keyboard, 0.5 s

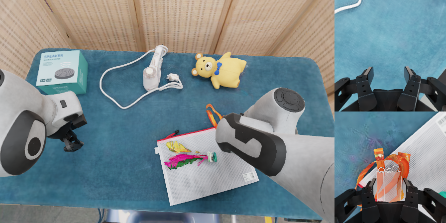R 275 705 177, -1 100 0, -46 -1 -89, 45. L -291 583 145, 0 100 0, 48 0 -87, 56. Camera 754, 0 93 36, 100 0 0

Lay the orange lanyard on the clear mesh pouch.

R> a2 f20 s9 x39
